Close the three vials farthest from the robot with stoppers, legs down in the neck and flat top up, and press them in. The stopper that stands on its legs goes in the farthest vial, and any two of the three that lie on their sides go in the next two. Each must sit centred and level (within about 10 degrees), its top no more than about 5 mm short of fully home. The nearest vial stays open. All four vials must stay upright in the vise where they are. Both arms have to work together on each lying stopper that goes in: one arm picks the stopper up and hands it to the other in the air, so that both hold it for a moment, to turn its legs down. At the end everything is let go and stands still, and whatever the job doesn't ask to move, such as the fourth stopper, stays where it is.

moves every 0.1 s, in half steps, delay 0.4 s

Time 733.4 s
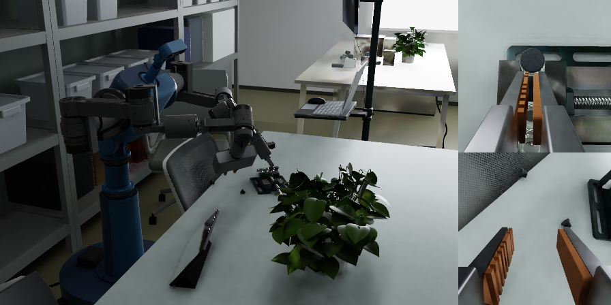C520 R501673665486569571595489530028 L544687716552585511519501402003

L487474498
L509468514
L534468528
L543466535
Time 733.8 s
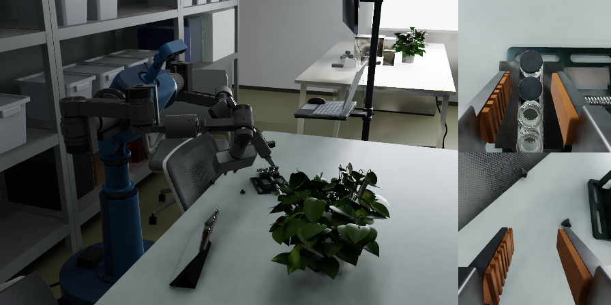C520 R501673665486569571595489530028 L543685716552585510519500402027

L539464537
L537464537
L535464536
L521478522
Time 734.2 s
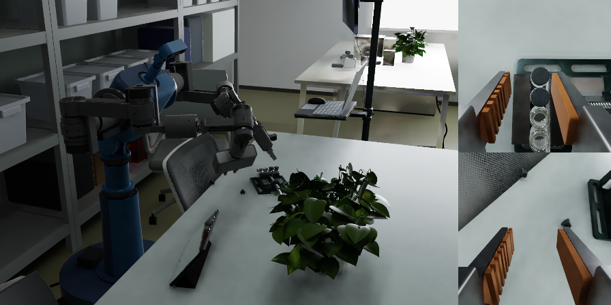C520 R501673665486569571595489530028 L546678720552585510519500402027

L507494506
hold
hold
R499508503496498501500
